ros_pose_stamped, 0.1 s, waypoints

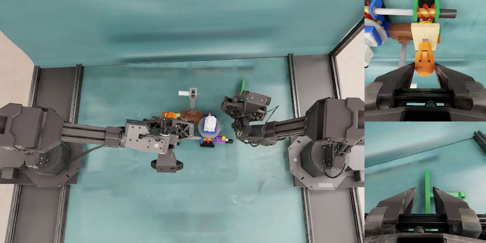R 232 -210 63, 88 -10 -47, -19 -97 -15, 29. L 100 45 162, 52 -2 -85, 3 100 -1, 34. Camera -159 -6 1039, 28 2 -96, 1 -100 -1
right_pose: {position: {x: 0.2319, y: -0.2104, z: 0.0626}, orientation: {x: -0.847, y: 0.120, z: -0.517, w: 0.015}}
right_gripper: {position: 0.0286}
left_pose: {position: {x: 0.0999, y: 0.0451, z: 0.1621}, orientation: {x: 0.012, y: 0.963, z: -0.009, w: 0.270}}
left_gripper: {position: 0.0339}

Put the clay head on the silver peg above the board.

right_pose: {position: {x: 0.2326, y: -0.2107, z: 0.0634}, orientation: {x: -0.847, y: 0.118, z: -0.518, w: 0.014}}
right_gripper: {position: 0.0276}
left_pose: {position: {x: 0.0999, y: 0.0442, z: 0.1562}, orientation: {x: 0.009, y: 0.963, z: -0.010, w: 0.269}}
left_gripper: {position: 0.0304}
